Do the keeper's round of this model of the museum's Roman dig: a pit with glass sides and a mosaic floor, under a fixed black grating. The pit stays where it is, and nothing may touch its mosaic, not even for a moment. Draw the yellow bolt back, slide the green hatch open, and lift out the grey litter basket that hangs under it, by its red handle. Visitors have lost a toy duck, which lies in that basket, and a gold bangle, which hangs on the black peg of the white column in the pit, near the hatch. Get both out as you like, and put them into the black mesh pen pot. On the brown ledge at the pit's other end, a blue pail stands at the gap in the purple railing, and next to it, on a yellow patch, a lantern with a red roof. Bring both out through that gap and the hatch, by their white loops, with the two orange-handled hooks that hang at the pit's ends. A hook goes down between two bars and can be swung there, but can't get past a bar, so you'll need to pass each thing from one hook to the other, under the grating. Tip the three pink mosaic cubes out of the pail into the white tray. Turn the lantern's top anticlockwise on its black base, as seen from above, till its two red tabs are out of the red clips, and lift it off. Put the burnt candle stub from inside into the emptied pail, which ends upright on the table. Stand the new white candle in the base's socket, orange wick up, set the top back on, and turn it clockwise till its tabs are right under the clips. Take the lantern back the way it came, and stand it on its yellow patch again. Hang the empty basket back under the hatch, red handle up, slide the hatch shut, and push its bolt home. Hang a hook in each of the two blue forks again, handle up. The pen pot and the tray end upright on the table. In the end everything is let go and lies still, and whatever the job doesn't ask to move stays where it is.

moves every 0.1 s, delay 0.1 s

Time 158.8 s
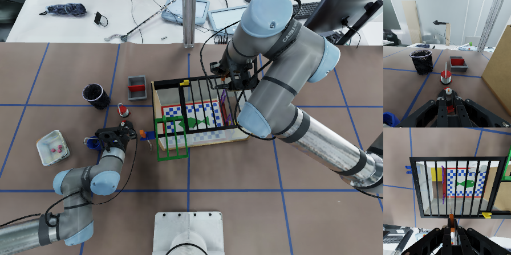C569 R531632350496595531401500486012 L426690325488554583599501514018

hold
hold
L500501499499500500515
L500501500499500500515
L500501500499500500515
L500501500500500500515
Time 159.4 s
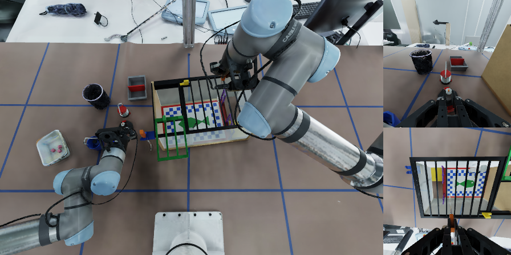C569 R531632350496595531401500486012 L426690324488554583599501513025

L499500501500500500508
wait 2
L499488499
L500477497
L500462495497500500500
L500451493494500499500
